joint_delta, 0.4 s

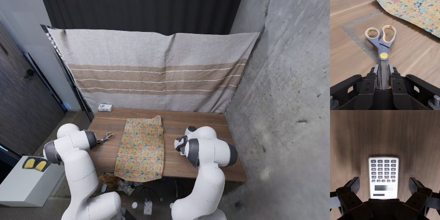R joints -10 23 7 -135 -6 157 42, 503 -271 31, -2 1 -100, -100 -8 2, 85. L joints 22 40 21 -110 -79 115 97, 539 531 45, 53 -55 -65, -70 -72 3, 16. Camera -93 -70 1160, 70 0 -72, 4 -100 3

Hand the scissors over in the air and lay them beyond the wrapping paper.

R498528494510494523493501 L510525491516486498525484
